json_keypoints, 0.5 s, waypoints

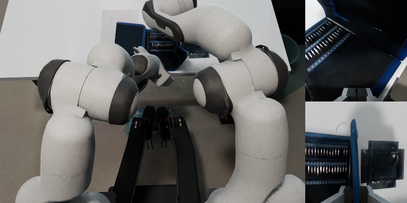R 696 -90 124, -3 -19 -98, 2 -98 19, 6. L 577 -13 21, 49 -27 -83, -72 -66 -21, 2. Camera -18 29 986, 40 -1 -91, -3 -100 0
{"right": {"points": [699.7, -67.8, 242.3, 696.0, -77.4, 122.0, 696.5, -103.4, 127.0]}, "left": {"points": [518.3, 19.4, 120.0, 569.1, -20.5, 18.3, 585.0, -6.1, 23.0]}}

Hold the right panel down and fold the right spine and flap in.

{"right": {"points": [703.4, -61.3, 247.9, 701.1, -75.4, 128.2, 701.4, -96.2, 132.6]}, "left": {"points": [519.6, 16.3, 92.0, 568.5, -20.8, -11.5, 582.9, -7.6, -7.5]}}
